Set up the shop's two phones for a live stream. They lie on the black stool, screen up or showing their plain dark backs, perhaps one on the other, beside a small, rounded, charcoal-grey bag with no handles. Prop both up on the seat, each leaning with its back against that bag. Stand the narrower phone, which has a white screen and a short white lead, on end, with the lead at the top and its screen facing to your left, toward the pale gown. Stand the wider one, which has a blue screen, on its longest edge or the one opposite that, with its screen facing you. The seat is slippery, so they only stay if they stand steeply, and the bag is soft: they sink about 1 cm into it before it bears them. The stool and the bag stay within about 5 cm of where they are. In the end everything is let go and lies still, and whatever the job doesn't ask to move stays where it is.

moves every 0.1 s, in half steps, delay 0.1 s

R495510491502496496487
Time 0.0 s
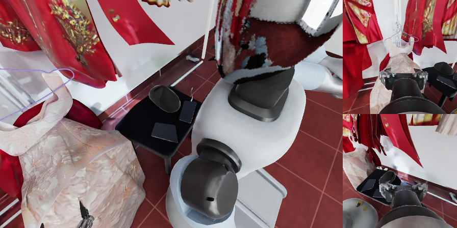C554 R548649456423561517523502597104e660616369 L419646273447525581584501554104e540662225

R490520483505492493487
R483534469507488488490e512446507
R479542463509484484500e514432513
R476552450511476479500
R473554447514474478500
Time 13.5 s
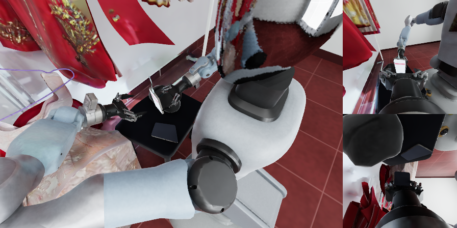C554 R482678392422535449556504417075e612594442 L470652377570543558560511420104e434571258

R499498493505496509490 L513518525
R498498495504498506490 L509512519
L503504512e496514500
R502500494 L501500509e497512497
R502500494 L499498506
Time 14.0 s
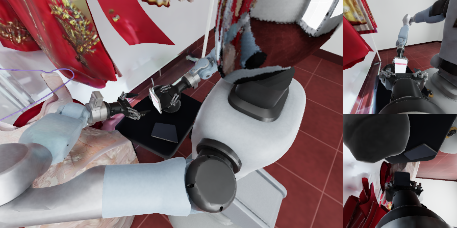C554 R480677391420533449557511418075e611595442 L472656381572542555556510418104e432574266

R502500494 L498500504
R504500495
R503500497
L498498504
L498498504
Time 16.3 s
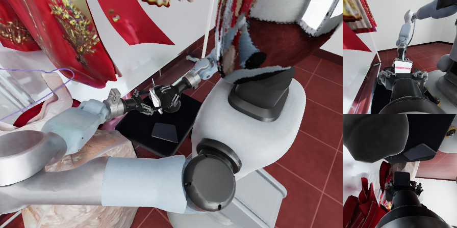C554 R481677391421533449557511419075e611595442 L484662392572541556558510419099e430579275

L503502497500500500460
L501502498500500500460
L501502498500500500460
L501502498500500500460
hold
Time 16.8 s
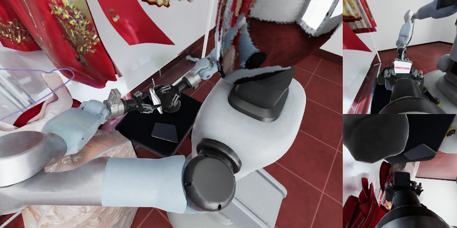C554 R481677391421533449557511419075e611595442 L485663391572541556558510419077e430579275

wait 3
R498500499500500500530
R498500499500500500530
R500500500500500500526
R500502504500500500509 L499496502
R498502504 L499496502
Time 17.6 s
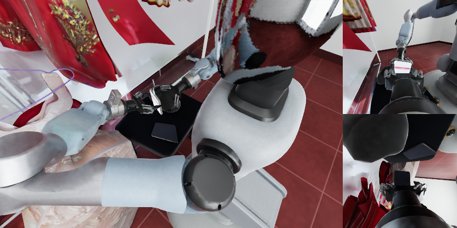C554 R481677390421532448557511419103e611595442 L485663391572541556558510419077e430579275

R500504504 L499496502
R500502500 L499496502
hold
R513496510
R525492517
R542484535 L500508511499498502490
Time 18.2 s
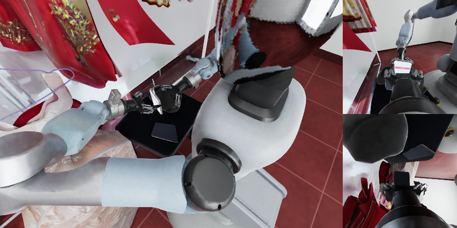C554 R483677391421533448558511419103e614594441 L485663391572541556558510419077e430579276

R554480543 L498516521496498505490
R564484564 L498528536492494508490
R570484576 L492534549491490511490
R571492587 L493542558487488514490
R568496590 L489544567484484517490
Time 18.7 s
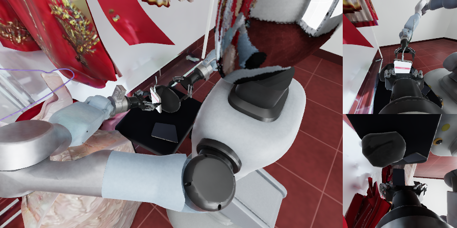C554 R499673404421532447558510419103e629593431 L484669399565549557562509422077e431578283

R559500582 L490546570485484520490
R552500572 L492548569485484520490
R542498555 L498548556487486514490
R532496546 L503546545493490512490e507526544
R522496531 L504544530495494507490e501538529
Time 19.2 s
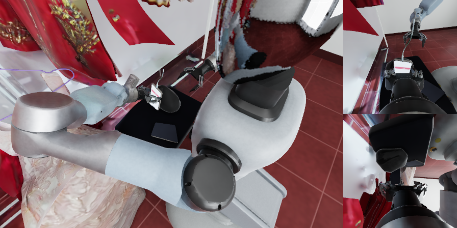C554 R513673421421532448558510419103e636593425 L482682415548566558571509430077e434578299

R516496524 L509534524
R508496512e510512491 L504526515
R501496507e508514491 L502520510
L502510505e498520499
L499506502e497516497
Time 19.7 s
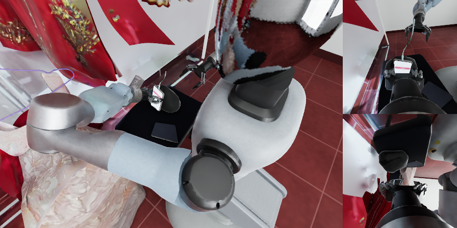C554 R516672425421532448557511419103e638594424 L483688419547567558572509431077e434584304

L499500502
hold
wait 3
L502502505
L503504508
L508504508
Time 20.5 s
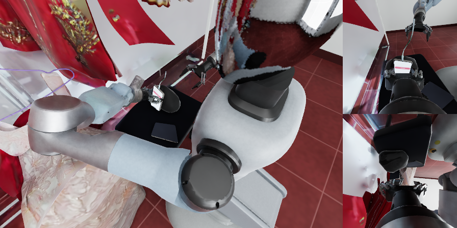C554 R516672425421532448557511419103e638594423 L483689420546567558572510431077e434585304

L508504508501502498490
L507502509e498524499
L504502511e497526497
L505504509
L503506508
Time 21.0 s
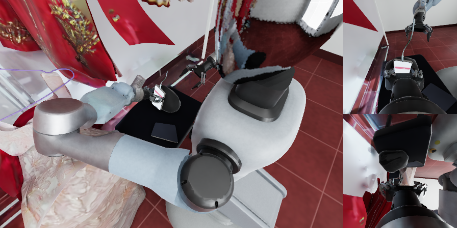C554 R516672425421532448557511419103e638594423 L485690422547567557571509431077e434589305

L506506507
L504508506
L502510505e499524497
L502510505e498528495
L506504502
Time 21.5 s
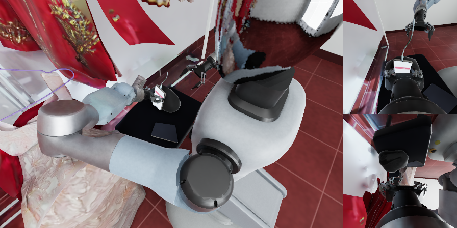C554 R516672425421532448557511419103e638594423 L485692423547567557571509431077e434592305

L504504502
L502504501
L502504501
L503504499e498518495
L503506499e499522493
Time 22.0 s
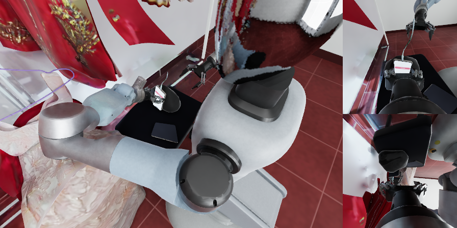C554 R516672425421532448557511419103e638594423 L485693424547567558571509431077e434595305

L502504501
L502504501
L502504501
L504506502
L504506502
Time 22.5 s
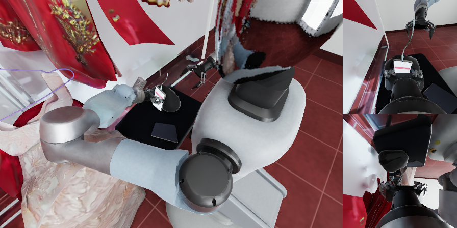C554 R516672425421532448557511419103e638594423 L485694423547567558572509431077e434597304

L503506499e500518496
L500500500
hold
hold
hold
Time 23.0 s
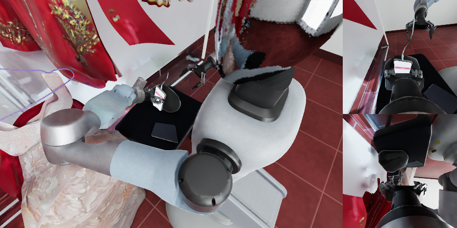C554 R516672425421532448557511419103e638594423 L486694424547567558571509431077e434599303

hold
L500502500500500500514
L500502500500500500513
L500500500500500500511
hold
hold
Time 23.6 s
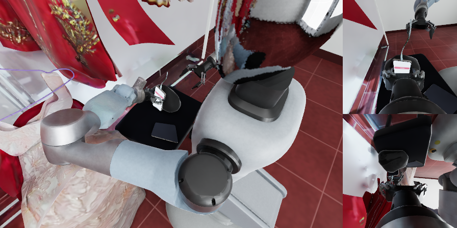C554 R516672425421532448557511419103e638594423 L485694424547567558571509431088e434599303

hold
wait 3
L498496495
L493490491
L487480484
L484476480
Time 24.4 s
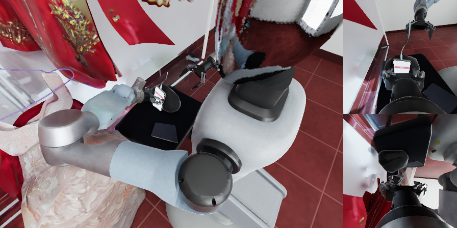C554 R516672425421532448557511419103e638594423 L485693423547566558571509431088e433598301

L480466476
L478458471
L476452470
L476452470
L479458473e492482457
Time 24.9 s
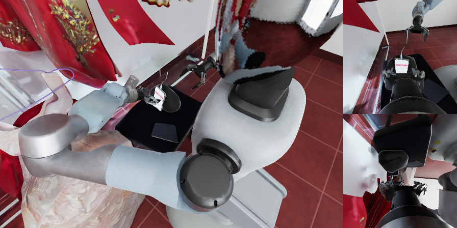C554 R516672425421532448557511419103e638594423 L479684416547567558571509431088e431592293

L481462474e495486461
L491478485
L497490497
hold
hold
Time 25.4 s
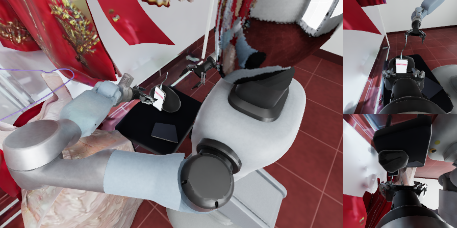C554 R516672425421532448557511419103e638594423 L475678412547566558572509431088e430589287

hold
L503506493498504504515
L504514485499510508515
L507524475495516511511
L507528468494518513500
L504530465493524517500
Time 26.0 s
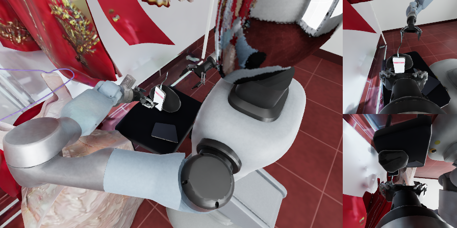C554 R516672425421532448557511419103e638594423 L476681408548571552565512425102e430587288

L507532459490528518500
L503530462492530518500
L501530461493530517500
L501528461491530516500
L502528464491532516500
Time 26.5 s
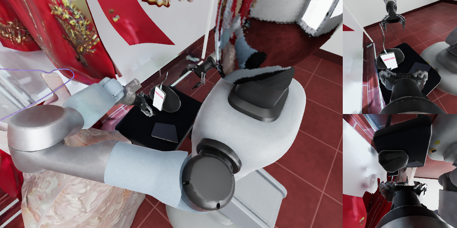C554 R516672425421532448557511419103e638594423 L479688397548581534540514409102e432582294

L501528468492532514500
L501528468491532511500
L499528467491532511500
L500528470491532511500e507514529
L500532470492534509500e505524528
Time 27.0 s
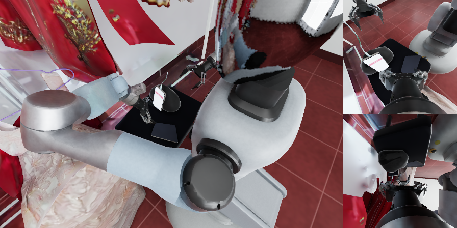C554 R516672425421532448557511419103e638594423 L480695388545588512508509401102e435580303

L506530476493532506500
L504530480491528505500
L501530483491524505500
L498528488494520504500e504536517
L498524490495516502500e499542508
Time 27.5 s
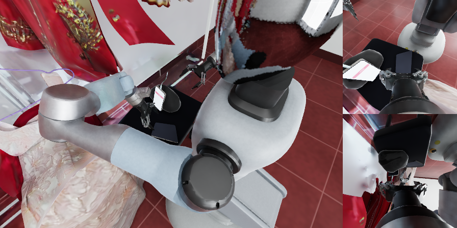C554 R516672425421532448557511419103e638594423 L481703381541591494481502402102e437585311

L503520499498506499500
L500520500
L500512500
L500506500e496514494
L497504501e496512494
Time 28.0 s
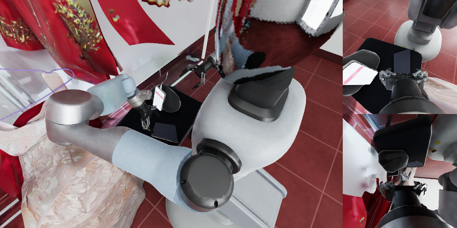C554 R516672425421532448557511419103e638594423 L481706380540591490476500403102e437590312

hold
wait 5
L502504501
L506506501
L509508499
L508506497e496524489
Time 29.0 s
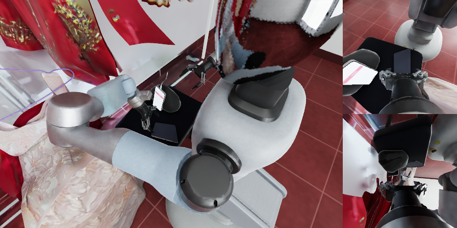C554 R516672425421532448557511419103e638594423 L481708381540591491476500403102e437593312

L508508497e495530487
L512508498
L510508498
L507506499
L507508499
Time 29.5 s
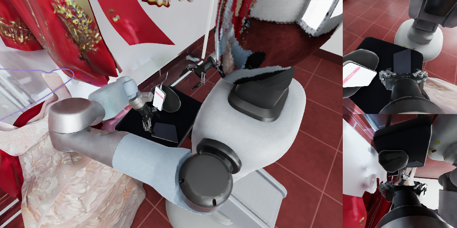C554 R516672425421532448557511419103e638594423 L482710380540591490476500403102e436597310

L507510499e497524492
L507510499e498528490
L507506499
L503506499
L503510499
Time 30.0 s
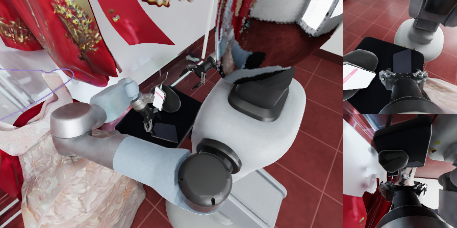C554 R516672425421532448557511419103e638594423 L483712380540591490476500403102e436601310

L504510502
L503510499
L503510499
L503512499
L503512499
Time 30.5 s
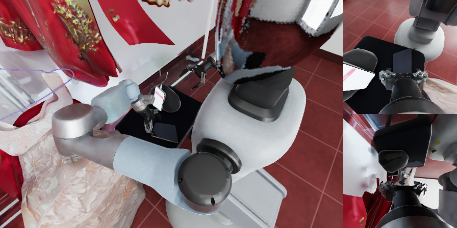C554 R516672425421532448557511419103e638594423 L484714380540591490476500403102e436602310

L503510499e500514496
L503508499e500516496
L502508501
L500510500
L500508500
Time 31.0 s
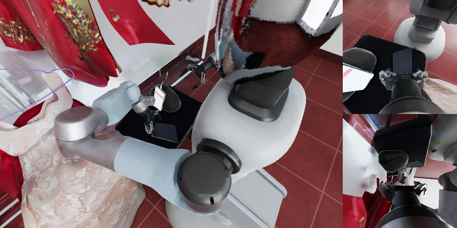C554 R516672425421532448557511419103e638594423 L484716380540591490476500403102e437605310

L502508501
L502510501
L503512499
L503510499
L503508499
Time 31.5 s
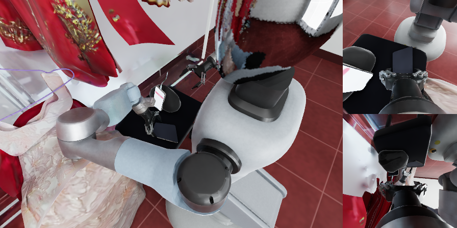C554 R516672425421532448557511419103e638594423 L484719380540591490476500403102e437606310

L502508501
L500508500
L501508498
L501508498
L503510499
